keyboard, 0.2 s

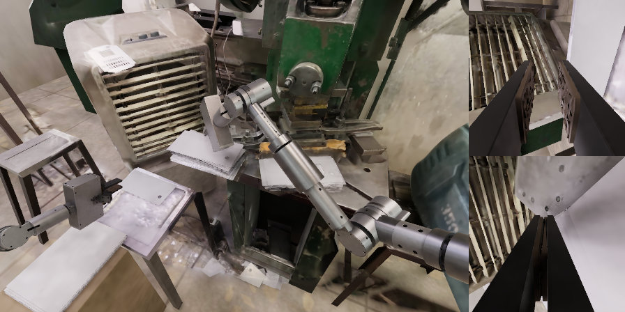R -90 454 625, -30 71 64, 29 70 -65, 0. L -415 598 519, 35 36 86, -14 93 -33, 17. Base. Head 0 42. Camera 544, 0 67 74, 100 0 0

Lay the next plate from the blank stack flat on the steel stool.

R> a1 s1 L> d9 r4 s6 i1 x1
